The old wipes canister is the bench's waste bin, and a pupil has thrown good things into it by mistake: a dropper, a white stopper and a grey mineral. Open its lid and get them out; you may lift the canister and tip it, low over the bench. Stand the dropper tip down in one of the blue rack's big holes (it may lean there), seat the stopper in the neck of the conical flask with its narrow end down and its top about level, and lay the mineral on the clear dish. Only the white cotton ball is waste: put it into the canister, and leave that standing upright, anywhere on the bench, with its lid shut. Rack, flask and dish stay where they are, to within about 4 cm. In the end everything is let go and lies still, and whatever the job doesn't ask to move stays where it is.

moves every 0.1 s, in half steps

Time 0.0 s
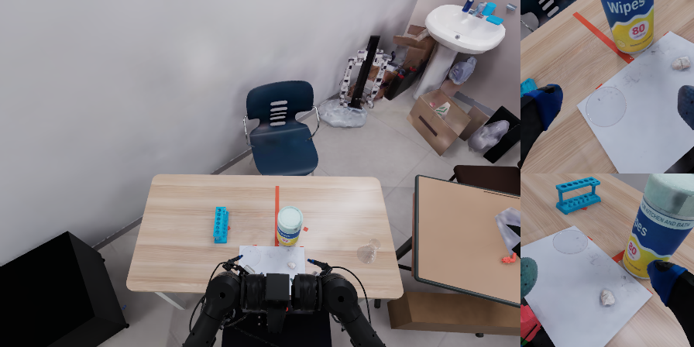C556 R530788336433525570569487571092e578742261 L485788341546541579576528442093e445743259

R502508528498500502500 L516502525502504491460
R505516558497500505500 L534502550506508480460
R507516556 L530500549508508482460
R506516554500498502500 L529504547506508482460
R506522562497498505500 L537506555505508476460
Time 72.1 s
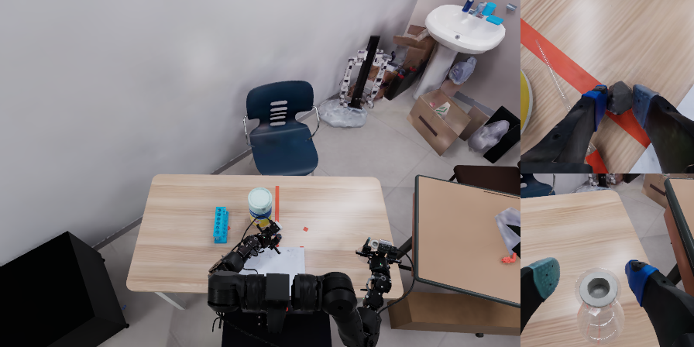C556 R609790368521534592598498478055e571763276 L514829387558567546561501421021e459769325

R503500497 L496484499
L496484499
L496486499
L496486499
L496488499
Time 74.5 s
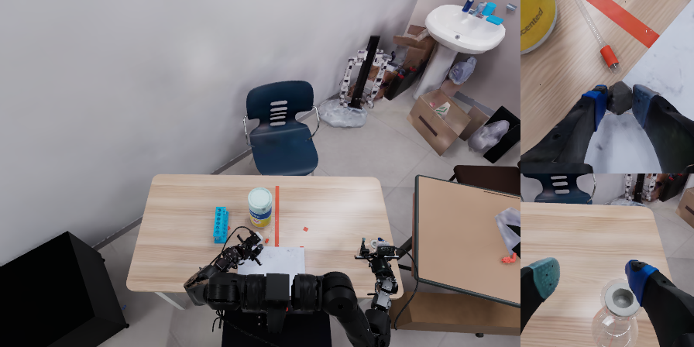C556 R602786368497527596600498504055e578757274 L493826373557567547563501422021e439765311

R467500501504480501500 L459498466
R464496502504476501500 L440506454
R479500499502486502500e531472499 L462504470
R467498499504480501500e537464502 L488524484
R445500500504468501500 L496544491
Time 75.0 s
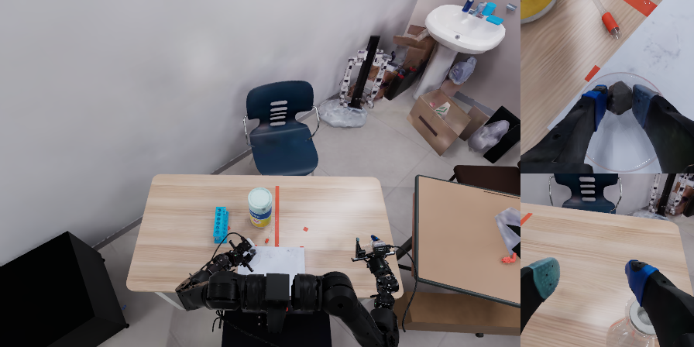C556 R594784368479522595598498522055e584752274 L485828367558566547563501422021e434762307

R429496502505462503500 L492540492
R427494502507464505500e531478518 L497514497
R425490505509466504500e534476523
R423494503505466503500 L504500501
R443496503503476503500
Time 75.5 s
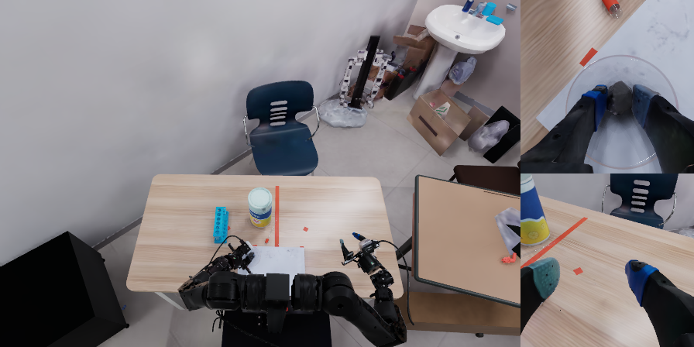C556 R577783368452517586587500549055e590748279 L483832366557567547563501422021e435763307

R442488505507476505500 L504500501
R431488505507474505500e523486530
R433490505505476505500e528480533
R433490503505474505500
R427490504506474507500
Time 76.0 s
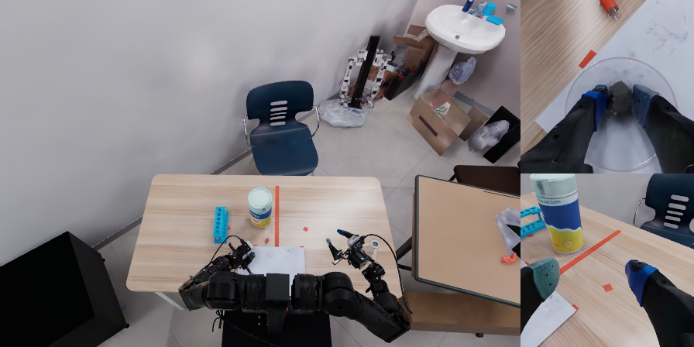C556 R561781369435512575575500566055e594747285 L484832366558567547563501422021e436763307

R430488506507476505500
R456490504505486503500e513492528
R461496501503488503500e516488527
R461496501503486503500
R462492503503488503500
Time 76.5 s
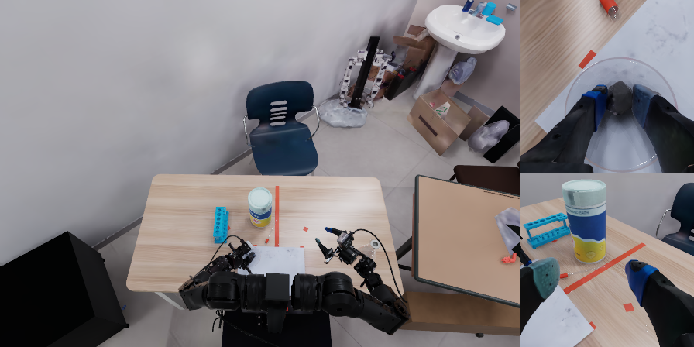C556 R551780370426509566566500575055e595747290 L484832366558567547562501422021e436763307

R468492503503490503500
R471496500503492503500e506496519
R476498501502494502500e509492521
R480496501500492502500
R482492502503494503500
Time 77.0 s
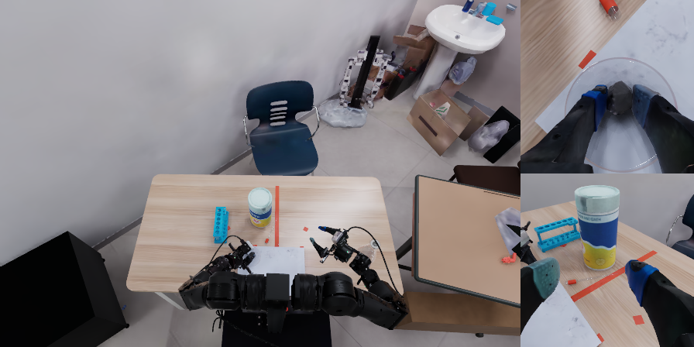C556 R545779370422507562562500578055e596747293 L484832366558567547562501422021e436763307

R482496500502494502500
R482498500500494502500e504496516
R486498501e505496513
R494496499
R498494502
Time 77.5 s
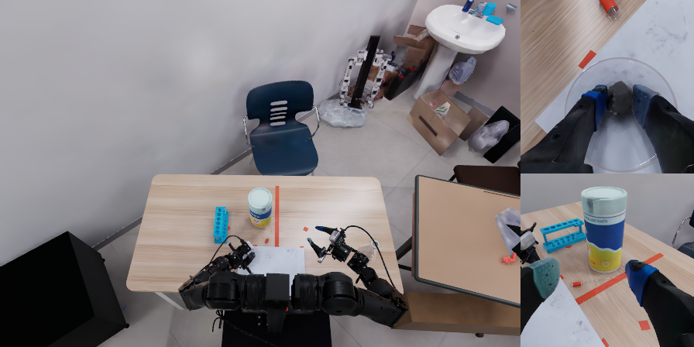C556 R543779370420507559560501580055e596747295 L484832366558567547562501422021e436763307

R498496500
hold
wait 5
L500500500500500500514
L500500500500500500513
L500500500500500500508
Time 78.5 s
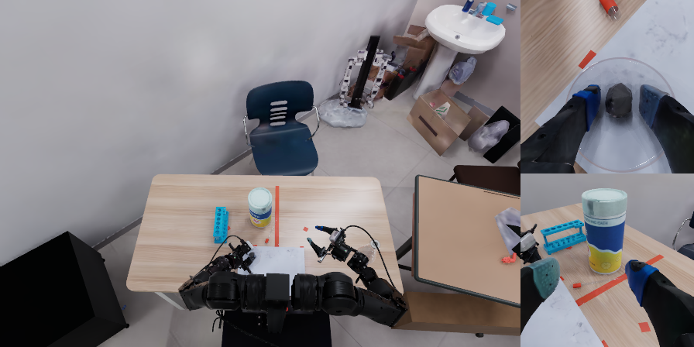C556 R543779370420506559559500580055e596747295 L484832366558567547562501422032e435763307

hold
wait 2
L485480489
L471462480500496500500
L491470498500482500500
L527488518500470500500
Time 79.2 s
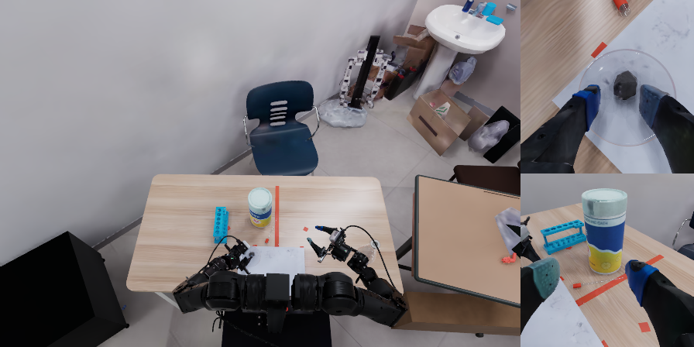C556 R543779370420506559559500580055e596747295 L481828366553568551569502427032e433761305

L552492531501468496500
L551496533500466498500
L543498533500468498500
L539496528500474498500
L527498527500478500500
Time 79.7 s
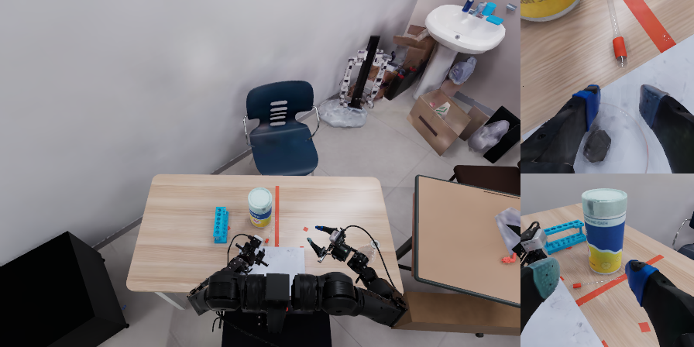C556 R543779370420506559559500580055e596747295 L493827373539567563585500447032e443768304

L513496520502486500500
L507500515500488500500
L506502515500486502500
L511498514502488500500
L509500510500490500500
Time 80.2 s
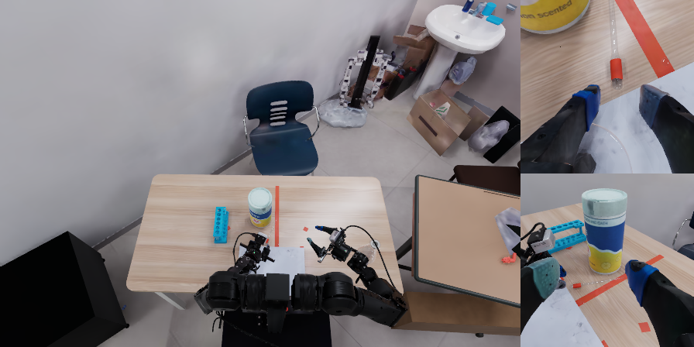C556 R543779370420506559559500580055e596747295 L497827376533567567590500455032e448771306

L505500511498490500500
L507500513500490500500
L507500513500490502500
L502500510500492502500
L499498506
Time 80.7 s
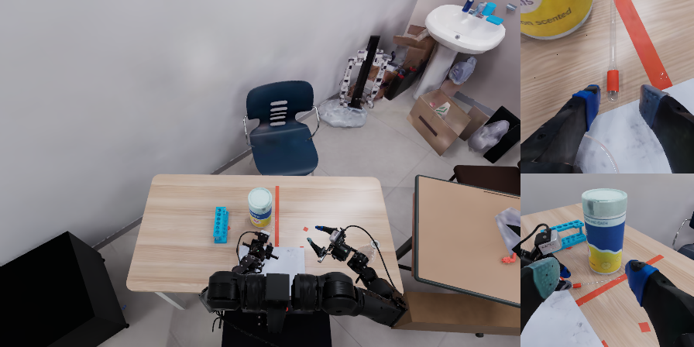C556 R543779370420506559559500580055e596747295 L499827378529567568592500461032e452772307

L496500501
L496500501
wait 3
L497512507
L499522515500502500500
L500522516
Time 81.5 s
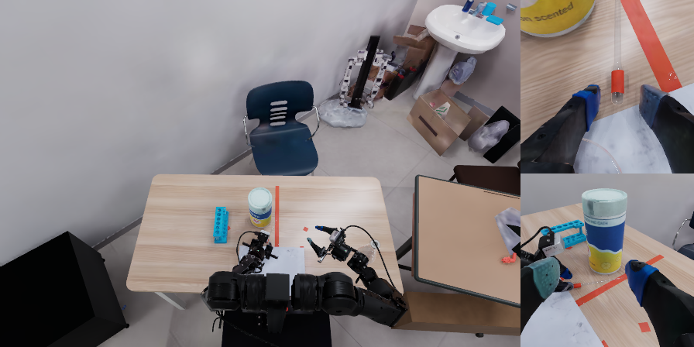C556 R543779370420506559559500580055e596747295 L498830380528568568592501461032e453773308

L501514512
L504512509
L504510509
L505508511
L507510511
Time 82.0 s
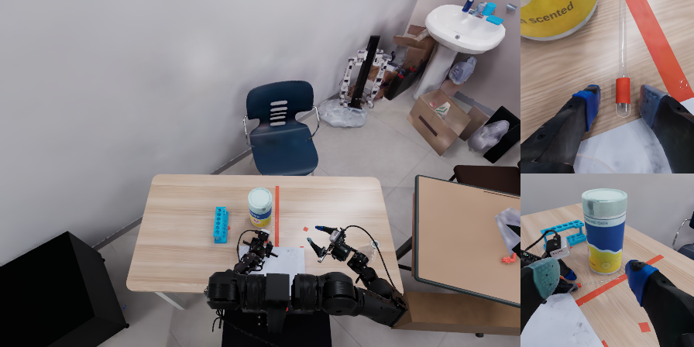C556 R543779370420506559559500580055e596747295 L499833382528568568592501461032e456773310

L507510511
L504506507
L501502504
hold
hold
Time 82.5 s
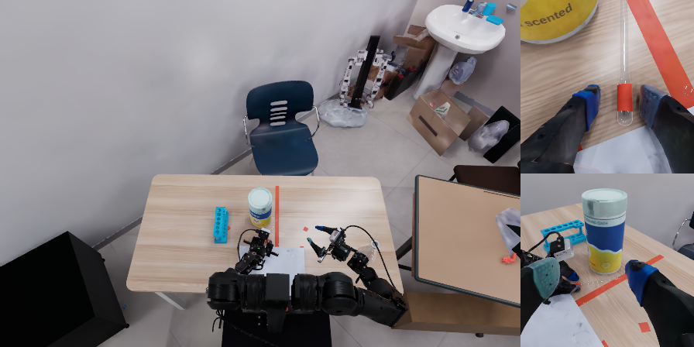C556 R543779370420506559559500580055e596747295 L499834384527568568592501461032e457773312

hold
hold
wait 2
L502500500500500498494
L502500500500500500494
L500500500500500500488
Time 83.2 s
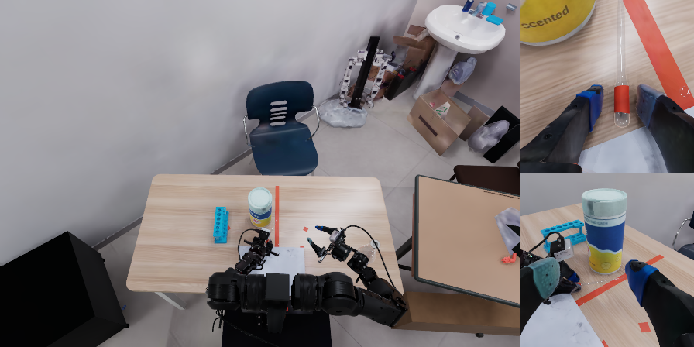C556 R543779370420506559559500580055e596747295 L500834384529567568592500461025e457773312

L498500500500500500488
L498500500500500500488
L498500500500500500491
L500500500500500500493
L500500500500500500495
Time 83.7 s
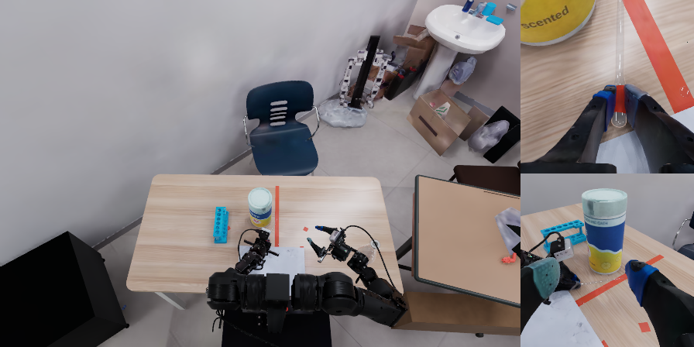C556 R543779370420506559559500580055e596747295 L500834384529567568592500461005e457773312

L500500500500500500495
L498500500
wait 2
L502466500500500500504
L500432500
L502446502
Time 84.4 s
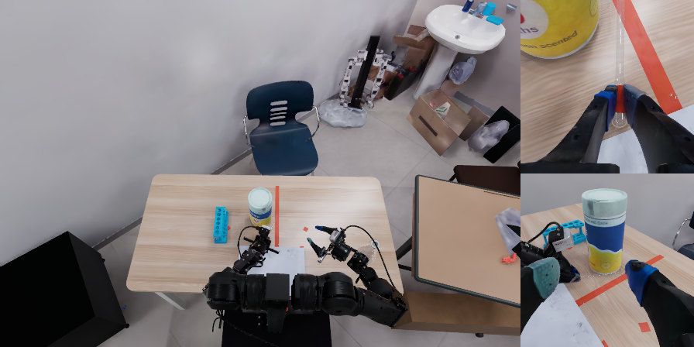C556 R543779370420506559559500580055e596747295 L500826385529567569592500461005e454772311

L503482497
L498504492
L497504495
L497504495
L497504495
L497504497
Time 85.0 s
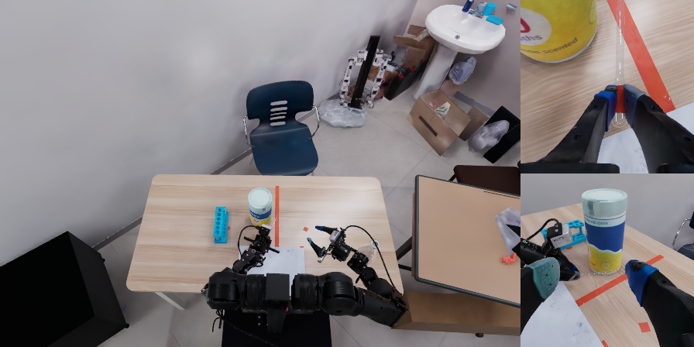C556 R543779370420506559559500580055e596747295 L500825384529567568592500461005e453772311

hold
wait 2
L487486495505510513500
L473474490508520525500
L471466488509524529500
L475464489511524528500
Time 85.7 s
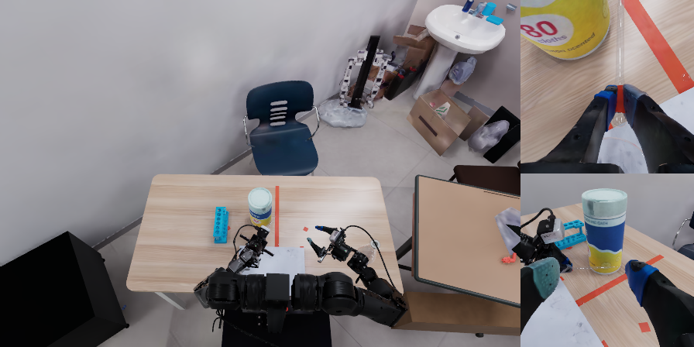C556 R543779370420506559559500580055e596747295 L494821382525569568585518450005e446769310

L477462491511524528500
L476460493510524526500
L477460497510526526500
L476462495509526529500
L476464495509526529500
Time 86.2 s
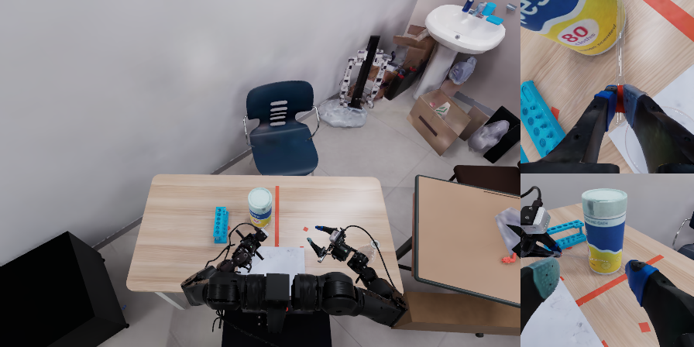C556 R543779370420506559559500580055e596747295 L486813379521570569565543437005e436763311

L476464495509526529500
L474466496509526529500
L474464496509526529500
L473466498509524529500
L475468500506524527500
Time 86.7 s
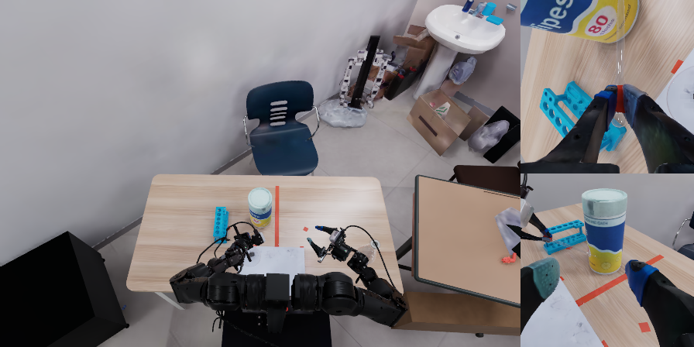C556 R543779370420506559559500580055e596747295 L479806378517570569536561429005e428755312

L473470498507526529500
L471470500507526529500
L473472500505526530500
L474470502505526530500
L472472502504526528500
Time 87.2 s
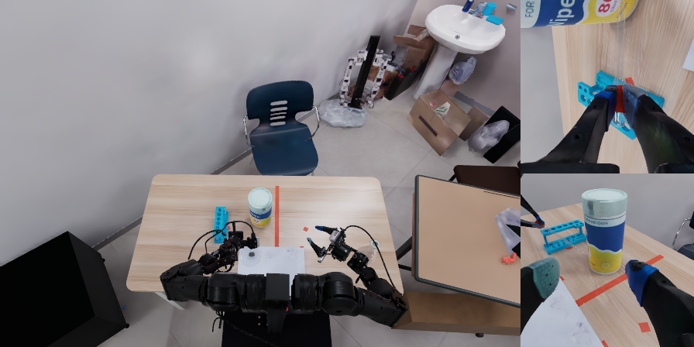C556 R543779370420506559559500580055e596747295 L471799377513572569502569428005e423746312

L472472502504526528500
L472474504505526530500
L474476504504526528500
L472476504504526528500
L470476505503526530500
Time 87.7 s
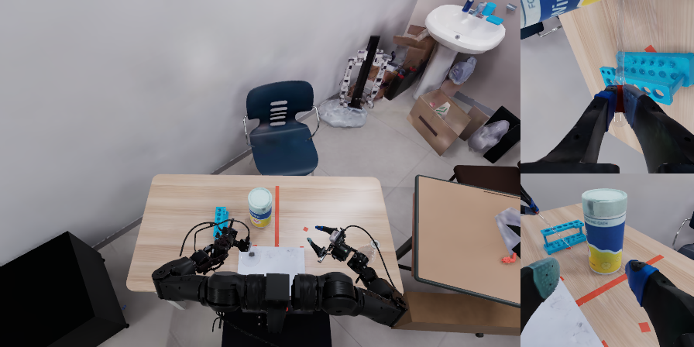C556 R543779370420506559559500580055e596747295 L463794378509572568468567433005e419738311

L473478506502526528500
L473478508502526528500
L471480507502524528500
L469478509502524528500
L469480509500526529500
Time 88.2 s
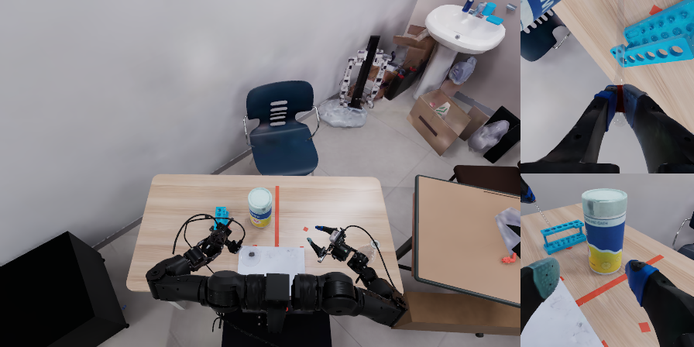C556 R543779370420506559559500580055e596747295 L455789379507573568437556446005e417732310

L468482512500526529500
L468484512500524529500
L464484514498524529500
L466484514498524529500
L462484515500522529500
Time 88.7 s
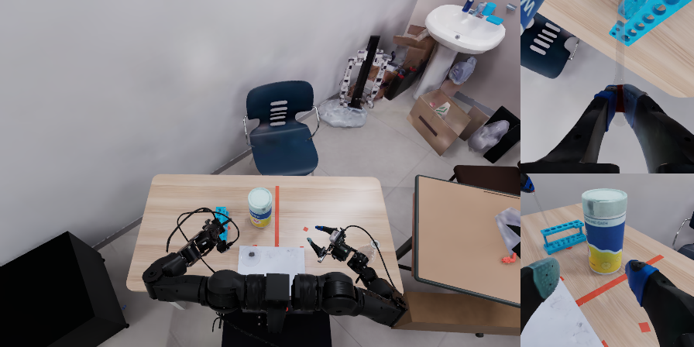C556 R543779370420506559559500580055e596747295 L448785382504575567414536465005e416728309

L478492509500512516500
L479492509499510515500
L481492508500516516500
L478488511502514516500
L485494507500506508500
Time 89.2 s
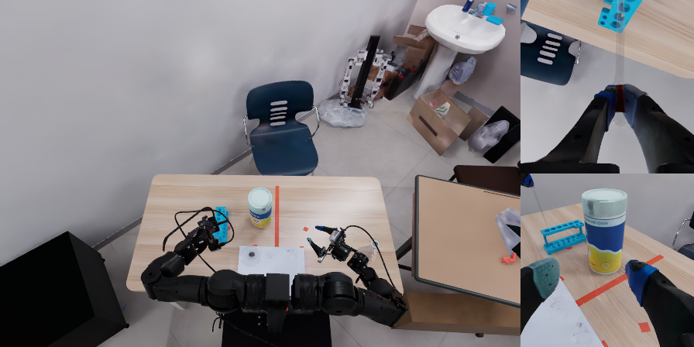C556 R543779370420506559559500580055e596747295 L443783384501575566406523475005e416727309

L489494507499506506500
L487494507500510510500
L485492507501510512500
L485494507499508513500
L485494507498508511500
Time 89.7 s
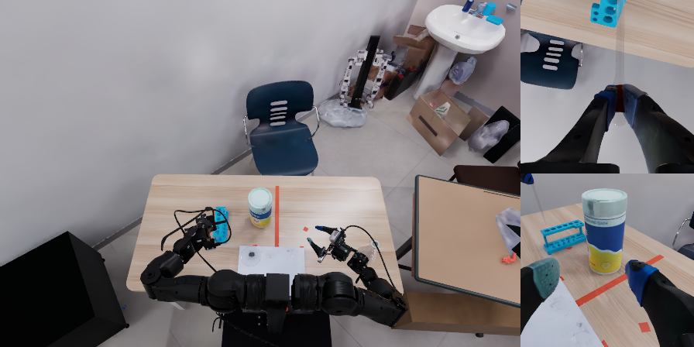C556 R543779370420506559559500580055e596747295 L440782385499576565402513483005e416726308

L491494506501506504500
L497498503
L496500501
L498500500
hold
L502514498500496500500
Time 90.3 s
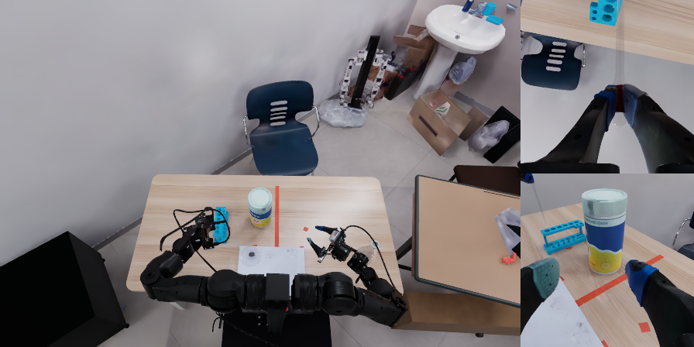C556 R543779370420506559559500580055e596747295 L439781385500575566402512485005e416726308

L505530493
L504538491
L505538493
L502536500
L506540499
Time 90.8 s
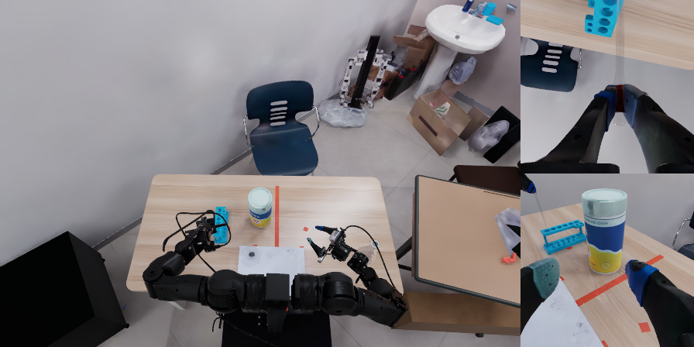C556 R543779370420506559559500580055e596747295 L439788385498575566402512484005e416728310

L503540497
L503534497
L503530497
L504518499
L504516499
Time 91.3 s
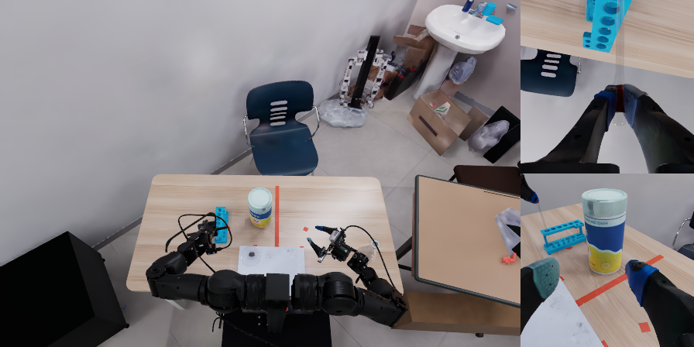C556 R543779370420506559559500580055e596747295 L440795385498575566402512484005e417731312

L502516500
L503520497
L503518497
L506518499
L504514499
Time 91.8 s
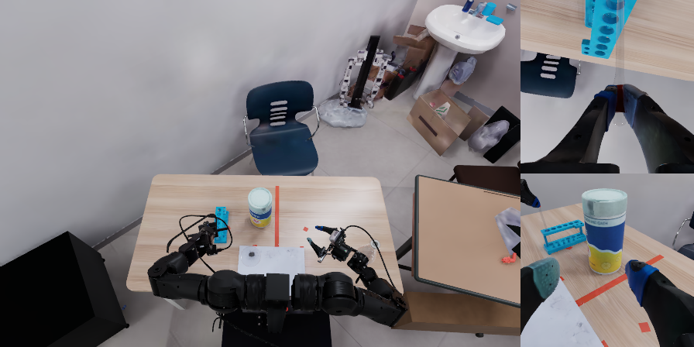C556 R543779370420506559559500580055e596747295 L440798385498575566402512484005e417733312

L504510499
L502506500
L504504499
L504502499
L503504497
L504502499
L504502499
hold
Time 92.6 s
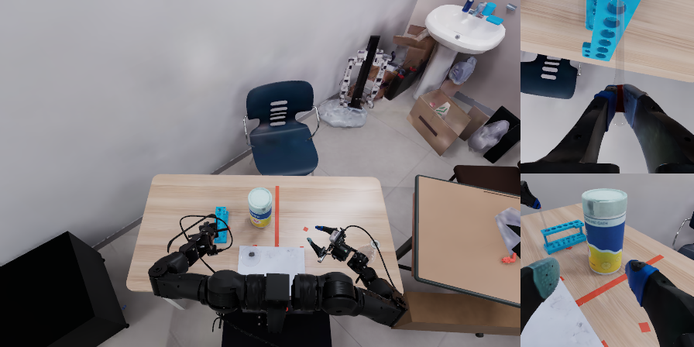C556 R543779370420506559559500580055e596747295 L440799385499575566402512484005e417733313

hold
hold
L500500500500500498533
L500500500500500498533
L500500500500500500522
hold
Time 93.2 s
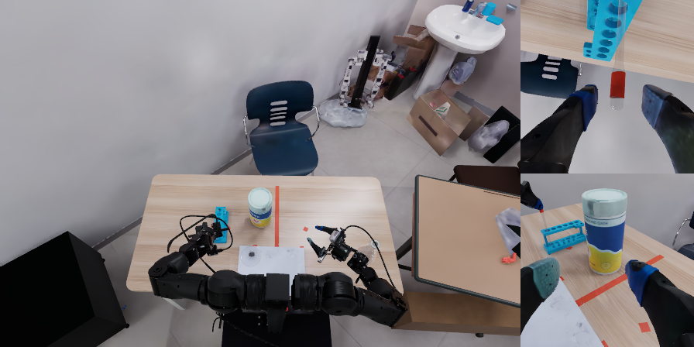C556 R543779370420506559559500580055e596747295 L440799385499575566402513484036e417733312

hold
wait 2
L499478486
L500456471
L500442463
L504442464
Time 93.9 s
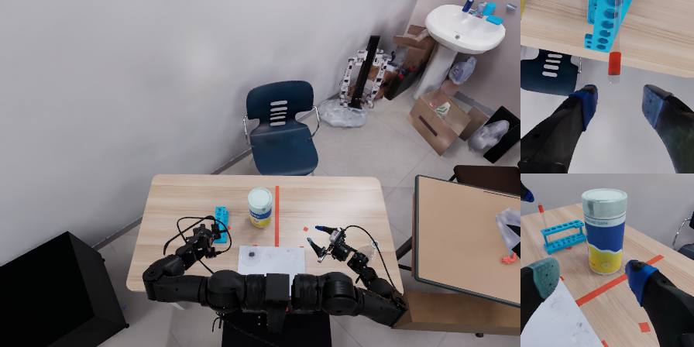C556 R543779370420506559559500580055e596747295 L440792379499575566402513484037e416727308

L503464479
L503486495
L502496502
hold
hold
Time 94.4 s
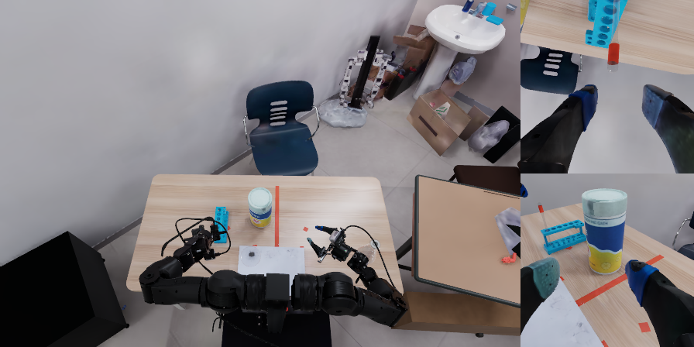C556 R543779370420506559559500580055e596747295 L440789377499576566402512484037e415724306

hold
hold
hold
hold
hold
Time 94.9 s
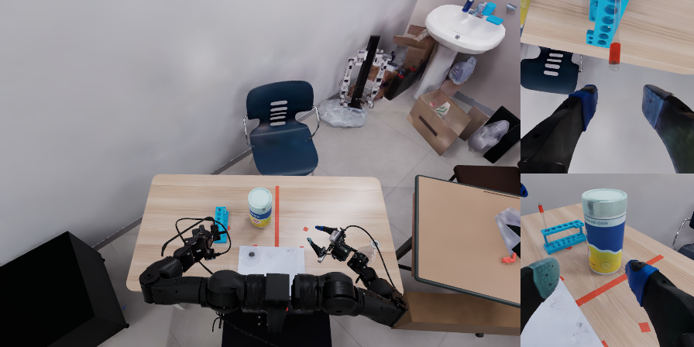C556 R543779370420506559559500580055e596747295 L440789377499576566402512484037e415724306

hold
hold
hold
hold
hold
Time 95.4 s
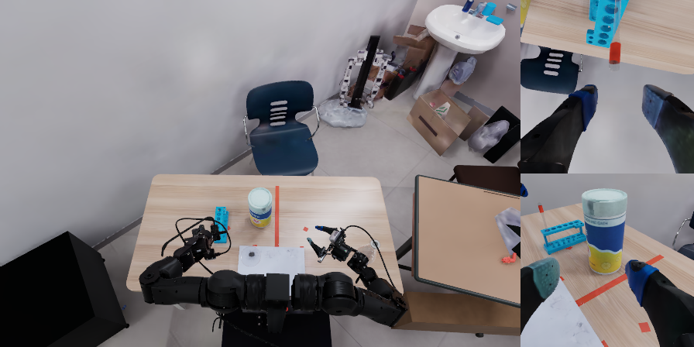C556 R543779370420506559559500580055e596747295 L440789377499575566402512484037e415724306

done
